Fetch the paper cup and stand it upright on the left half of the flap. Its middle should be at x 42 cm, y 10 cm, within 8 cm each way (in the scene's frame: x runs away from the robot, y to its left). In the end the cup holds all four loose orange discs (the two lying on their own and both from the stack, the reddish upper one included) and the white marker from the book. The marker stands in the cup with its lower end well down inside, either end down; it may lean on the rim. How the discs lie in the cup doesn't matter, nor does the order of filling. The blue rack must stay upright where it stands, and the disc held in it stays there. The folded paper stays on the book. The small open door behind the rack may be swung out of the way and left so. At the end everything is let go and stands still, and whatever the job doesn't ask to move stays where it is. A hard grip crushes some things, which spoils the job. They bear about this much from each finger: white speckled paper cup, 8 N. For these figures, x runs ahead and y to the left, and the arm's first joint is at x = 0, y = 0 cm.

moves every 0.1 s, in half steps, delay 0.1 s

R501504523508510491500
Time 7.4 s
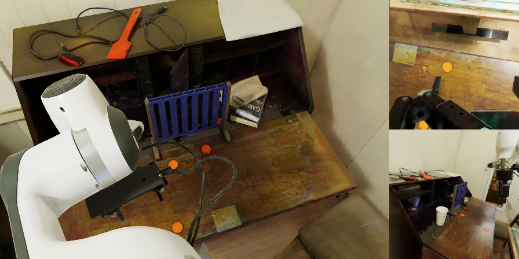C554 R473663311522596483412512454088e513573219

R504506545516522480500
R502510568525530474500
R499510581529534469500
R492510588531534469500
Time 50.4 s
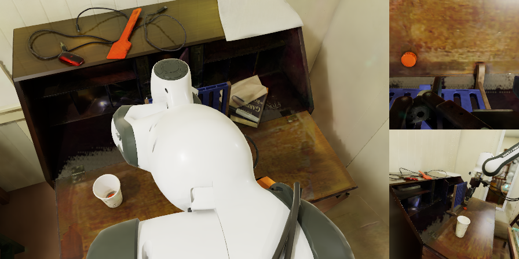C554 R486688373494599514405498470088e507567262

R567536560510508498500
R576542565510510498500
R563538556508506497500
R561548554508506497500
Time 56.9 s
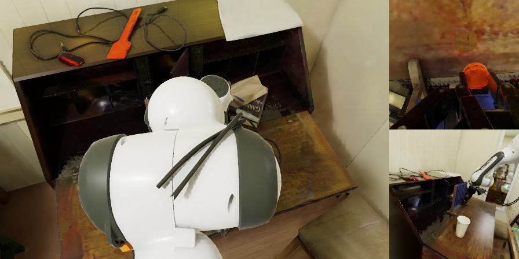C554 R509706391496597524403502478030e499574285

R406412416487482499490
R415442421487484499490
R425462428487484496490
R446480447490490496490
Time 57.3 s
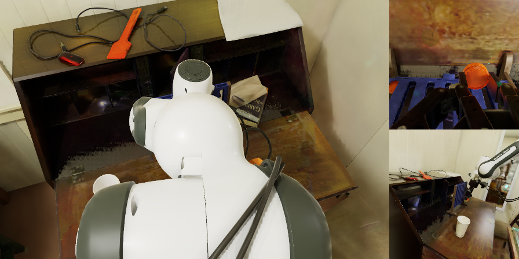C554 R494691381492598519406499466030e504568268

R446486450490490493490
R443490450490488493490
R433492446490486493490
R446492455491490495490
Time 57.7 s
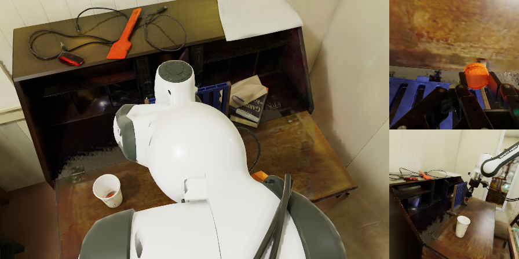C554 R484689374492598515409499458030e505567263

R445494454490490493490
R443498450491488492490
R434500447491486492490
R448500457491490492490
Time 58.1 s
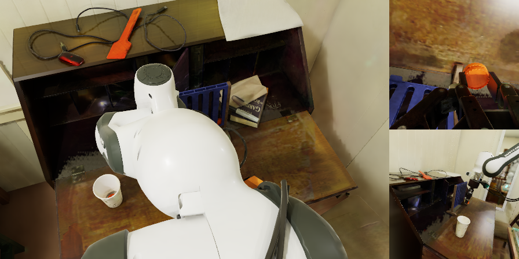C554 R472689366492599511414499449030e505566260

R446500455491488492490
R445500454493488490490
R436500448493486490490
R449500458493490490490
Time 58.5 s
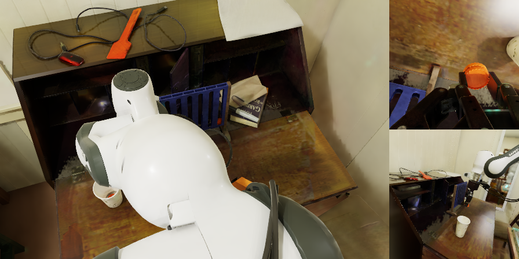C554 R461689359493599508419499441030e505566258

R448502457493490490490
R445504457493488490490
R436504451491486489490
R449504461493490490490
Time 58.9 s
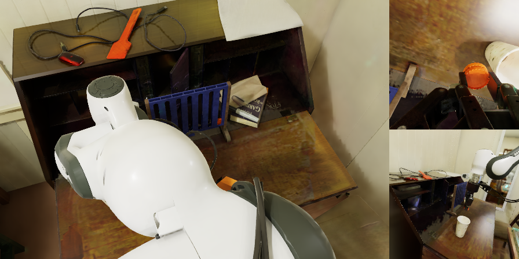C554 R453690353494600505424499435030e504566258

R449510464493490490490
R452514469494492489490
R454518471494492489490
R457520476494494489490
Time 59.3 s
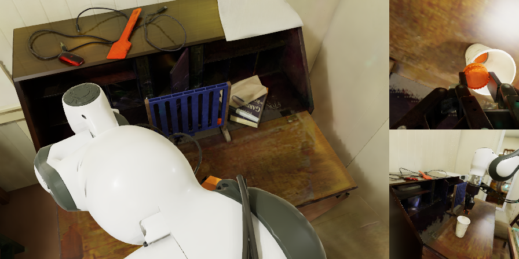C554 R444690347496600503430499429030e502566257

R465520481494496492490
R476518491494500492490
R484520499496502493490
R490522505496504493490
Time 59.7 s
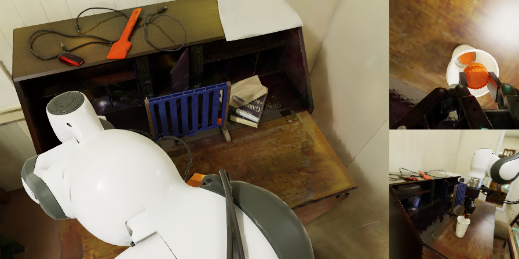C554 R439693342497600501433499426030e500566258

R492524509497506494490
R493526510497506494490
R491528513498506496490
R491528513500506497490
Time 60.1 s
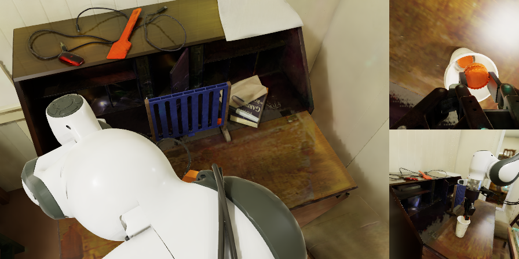C554 R439695342498600500434499425030e499566260

R491524513500506497490
R492518512500506497490
R492514512500506497490
R492510512500506497490
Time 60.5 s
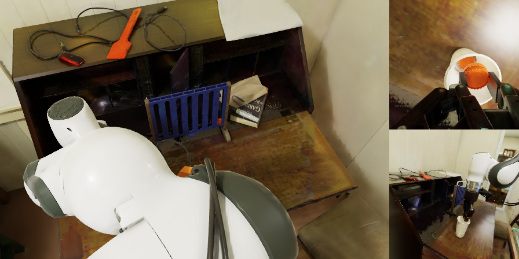C554 R439697342499600500434499425030e498567261

R493510510500506497490
R493510510500506497490
R493508510
R493506510
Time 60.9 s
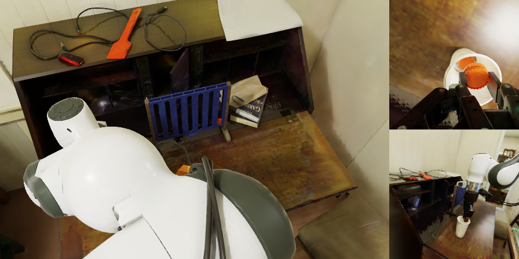C554 R439698342499600500432499426030e497567262

R496502510
R500500508
R503498506
R506498503
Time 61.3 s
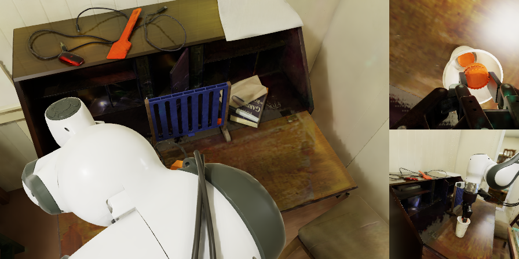C554 R438699343499600500431500427030e496567263

R504498498
R503498497
R501498496
R501498496
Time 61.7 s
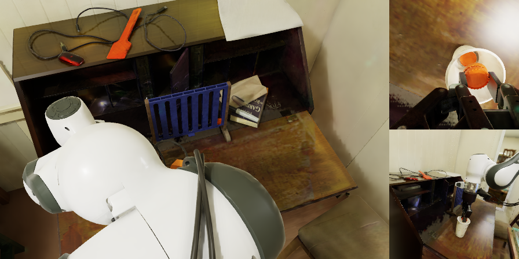C554 R438699344500600500432500427030e496567263

R503498497
R503498497
R503498497
R503498497
R503498497
R503498497
R503498497
R503498497
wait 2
R516458504501500501540
R529420510503498503540
R555422521506498505540
R573440530507496510540
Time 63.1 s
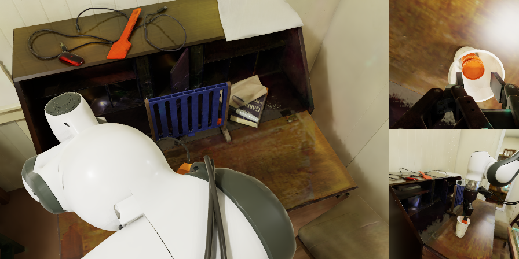C554 R440694344500600500431500427043e499567261

R590470532507494510540
R573494519506494508532
R571506520506492508523
R567508527510492510514
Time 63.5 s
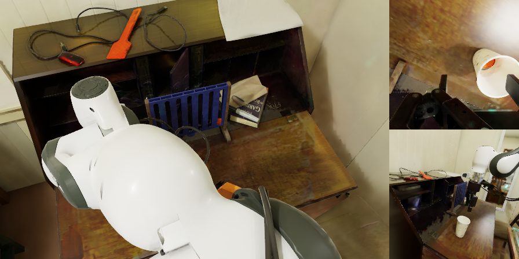C554 R453687349496600503431499427083e506566255

R576508538512490511505
R562506530510492510500
R563506532510492510500
R565504536512492511500
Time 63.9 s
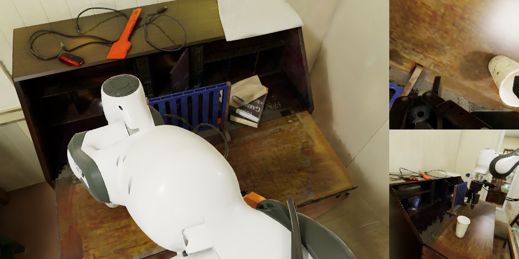C554 R463688353493600505433499426088e509566254

R572506543513492512500
R558504535512494511500
R559504536510494512500
R561504537512494514500
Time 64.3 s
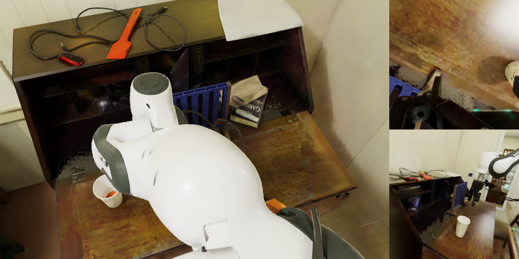C554 R474688359490599509434500425088e511566254

R571506544513494515500
R558506538512494511500
R561508540512494511500
R564508546512494511500
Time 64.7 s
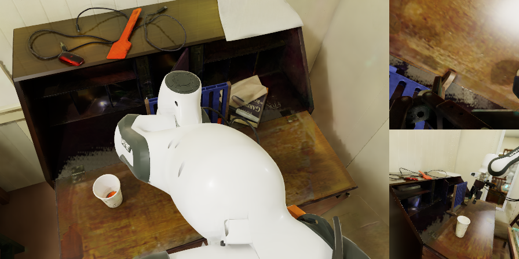C554 R483688363484598512436498423088e513567254

R574510555513494509500
R563510550510496507500
R564510557512496505500
R567510563512494505500
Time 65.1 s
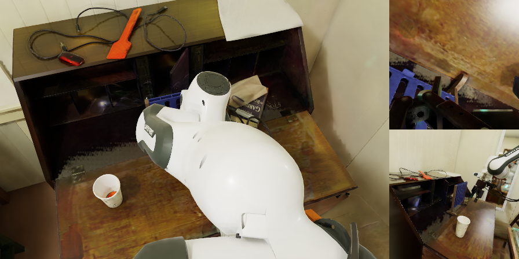C554 R493689367478596514437497422088e515567255

R579510571513494507500
R566510561511496502500
R570510563510496501500
R572510564510494504500
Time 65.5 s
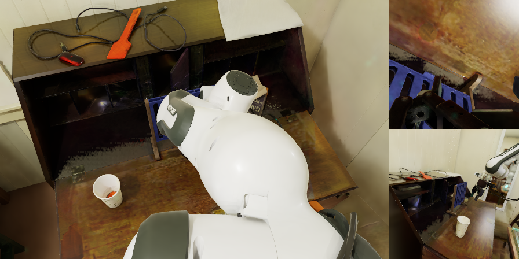C554 R504689373472594519438497421088e514567261

R582510568510494504500
R569510558507494501500
R573512560507494501500
R576512562509494503500
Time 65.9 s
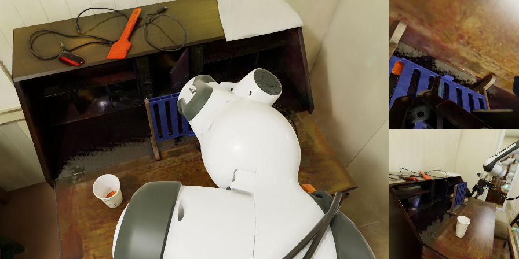C554 R513690379467592521440497420088e511568267

R587514568509494503500
R578514557508494500500
R581518559507494498500
R583522564507494501500
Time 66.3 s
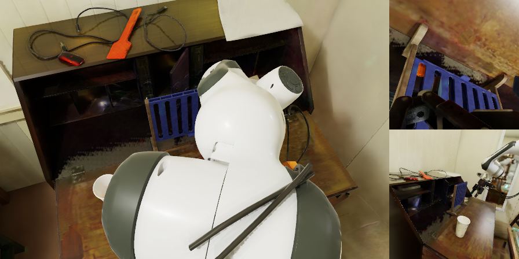C554 R522690384463590524441497419088e507570275

R592524569509494503500
R579524559507496501500
R579530562507496501500
R577534567507494501500
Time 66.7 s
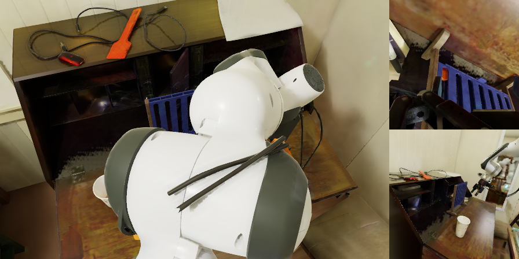C554 R533690391459587526442498419088e504574286

R585538573507494504500
R572536561506494503500
R573544565507494504500
R570550571507494504500
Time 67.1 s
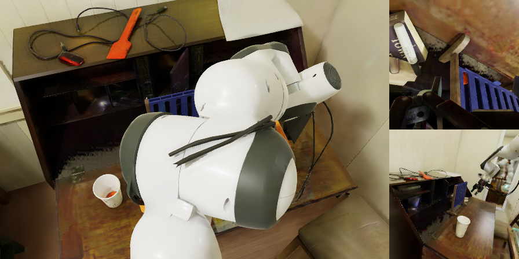C554 R542692396456585528443497418088e505579295

R576554579509494505500
R565552566507496504500
R559564569507494504500
R554572575509494505500
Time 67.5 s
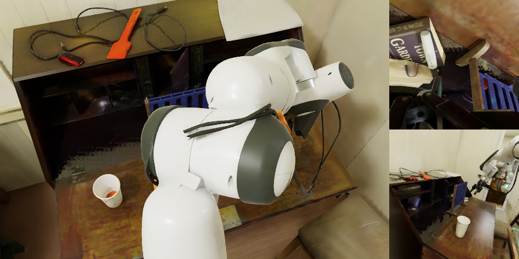C554 R550695403452583529445498417088e509587305

R551578580510494507500
R545572569509496505500
R530574558506496503500
R514570549506496503500
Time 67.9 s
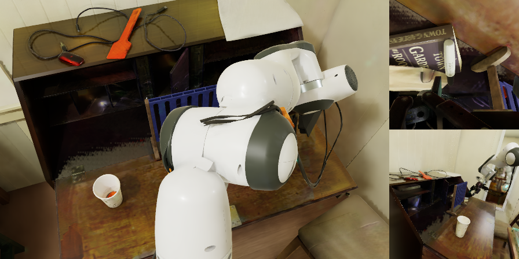C554 R556703412449580531446498416088e514596313

R504566545
R501560540
R505554535
R508548529
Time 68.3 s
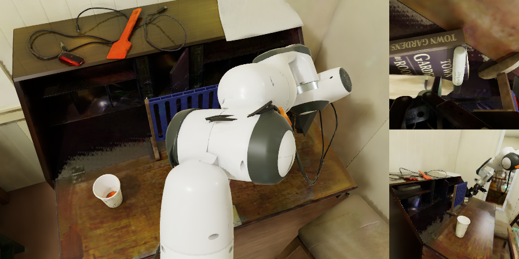C554 R554708416448580530448498415088e515602317

R509546528
R511544527506502503500
R511546527507502501500
R512546525506502500500
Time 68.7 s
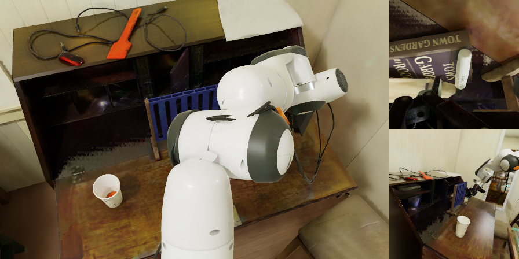C554 R553710418447580530448497415088e516604318

R512542522
R513538521
R515532519506502500500
R516530518506502500500
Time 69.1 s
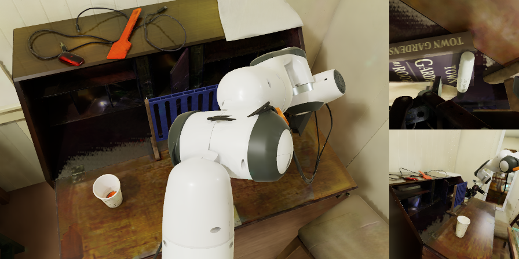C554 R553712419447580529448497414088e516605319

R516530515506502500500
R516530515506502500500
R515530511
R510522510
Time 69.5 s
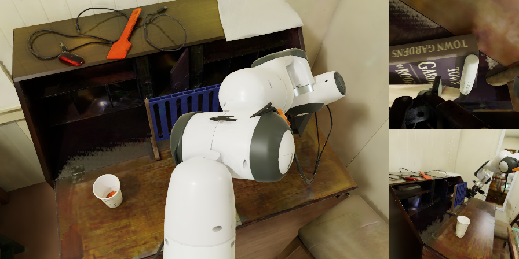C554 R554714420447579531448498415088e517607320

R504512507
R500500506
R500494503
R500494500
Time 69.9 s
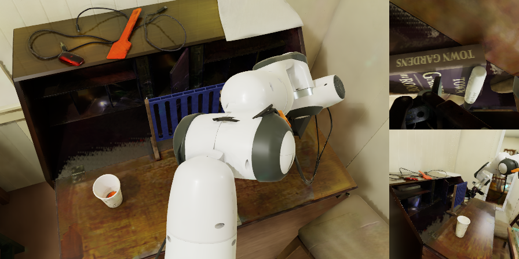C554 R555716421447579532448499415088e518609321

R500496497
R498498496
R500498494
R500498494
R500498494
R498498496
R498498496
R498498496
R498498496
R498498496
R497498494
R497498494
R498498496
R498496496
R497498497
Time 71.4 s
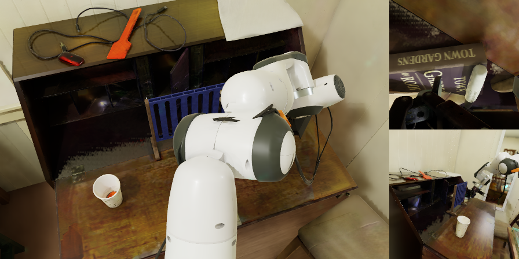C554 R555716421447579532448500415088e518608321

hold
hold
hold
hold
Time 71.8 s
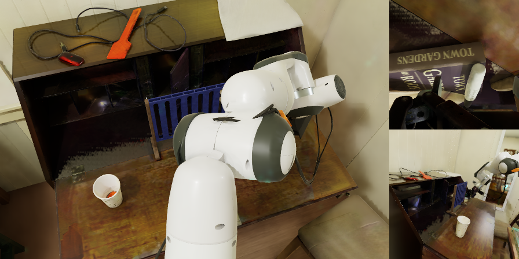C554 R555716420447579532447499415088e518608320

hold
hold
hold
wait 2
R500498500500500500460
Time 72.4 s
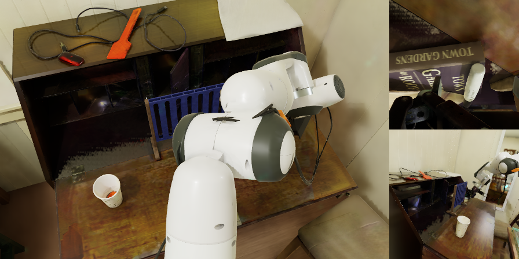C554 R555716420447579532448499415088e518608320

R499494499500502500460
R499494499500502500460
R499496499500502500460
R499498499500502500460
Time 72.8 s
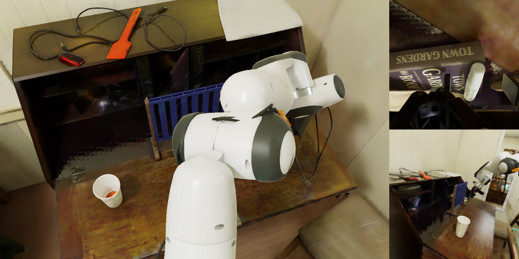C554 R555715420448579532447500415062e518608320

R499498499499500501460
R499500499499500501460
R499498501499500501462
R499498501499500501472
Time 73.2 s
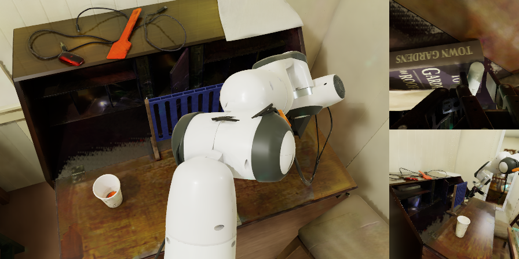C554 R554715420448579532447500415024e517607320

R499498501499500501481
R499498501499500501481
R499498501500500500481
R510478504
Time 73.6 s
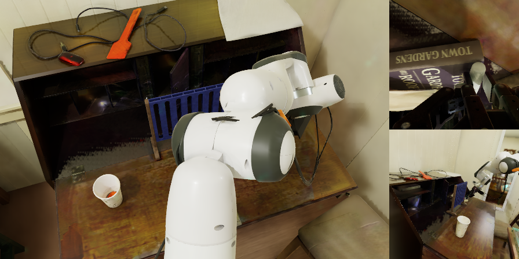C554 R554715420448579532447499415019e517607320

R521456506
R545432479499494499490
R562416448497488497490
R565426427497484494490
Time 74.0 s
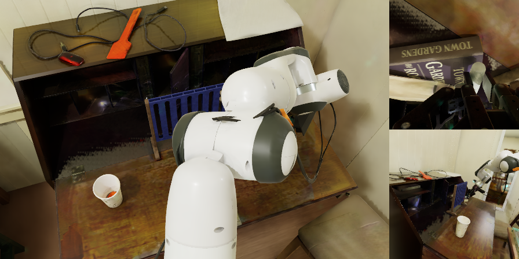C554 R559709418449581530449499414019e518604318

R558438417497482494490
R544456415498480496490
R523476434500484497490
R516478433501482496490
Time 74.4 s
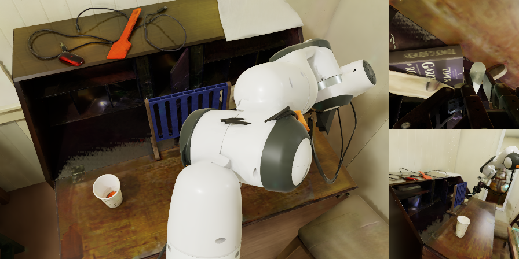C554 R568700406450583524455498411019e521599314

R514476426500480494490
R517468414500476492490
R512470432501482496490
R492464432501476493490
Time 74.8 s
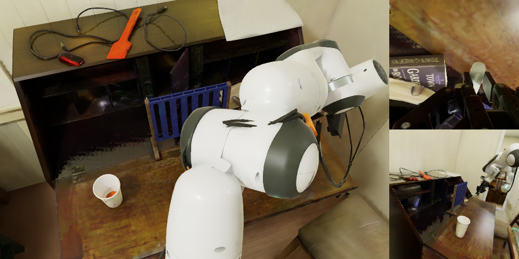C554 R572697396452586518462498407019e520594310

R473462429500470489490
R464466433500468489490
R445462438502466486490
R436462440502462483490
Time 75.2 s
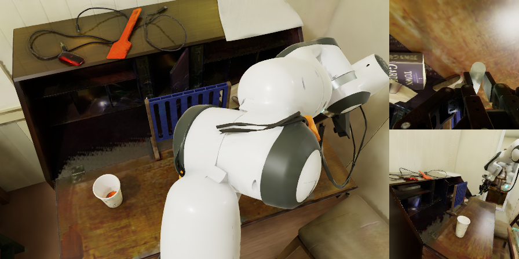C554 R568692386455589508476497403019e517587304

R443468450504468484490
R433470454507468484490
R428470457508466483490
R435474461508468486490
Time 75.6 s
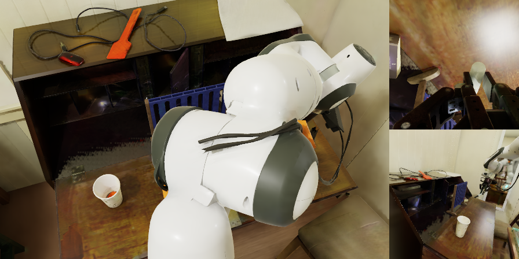C554 R560689380462592500490496401019e512581296

R425470466508466486490
R422470466509466484490
R425472472509470484490
R418470473511472485490
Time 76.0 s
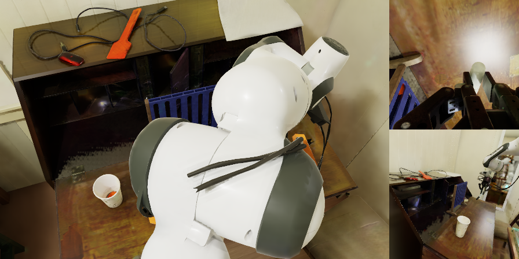C554 R548685374472596494510496401019e509574284

R413468476511472485490
R414470478512472487490
R410468482512472487490
R410470482512470487490
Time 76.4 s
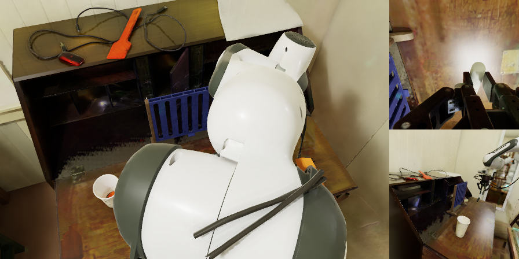C554 R536682370482598492526497404019e509569272

R412470483512472487490
R410470485514472488490
R409472486514472488490
R412472486514472488490
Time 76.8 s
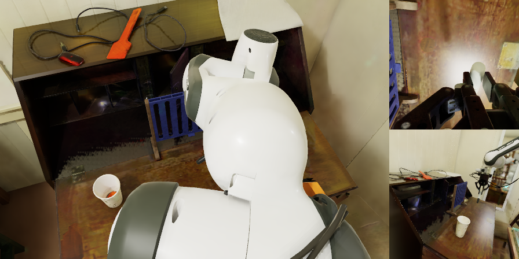C554 R524679368490599492540497408019e511567263

R409474486517472488490
R409474486517472488490
R412476486515472490490
R412476486515472490490
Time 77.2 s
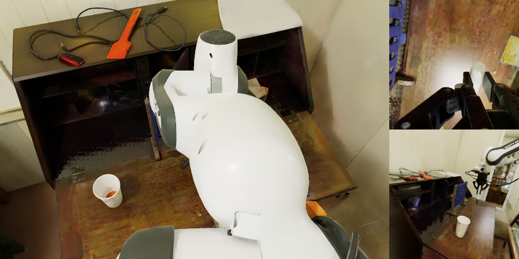C554 R509676365499600497554498416019e512567255

R413476488515470490490
R415478489515472490490
R412480489517472491490
R412480489517470491490
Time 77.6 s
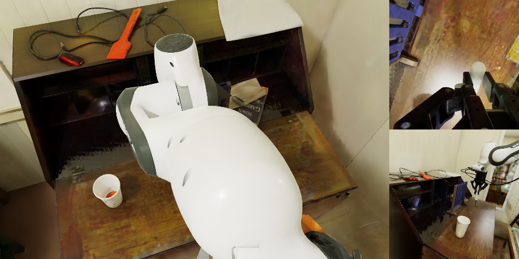C554 R496673363506600503567498426019e513567250

R412482489515472492490
R412482489517472494490
R411482490517470494490
R413484490517470494490
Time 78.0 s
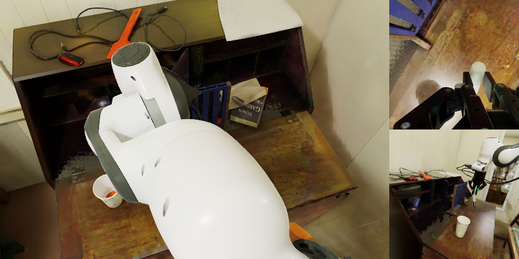C554 R480671360511599513580499440019e513567246

R412484489517470494490
R409486489518470495490
R411488490517472497490
R411490490517472497490
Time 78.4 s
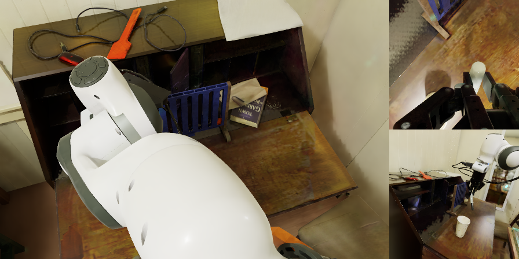C554 R468669358512597521588500452019e513567244

R411490490517472497490
R415492492515474498490
R439494495511480500490
R448496498510484501490
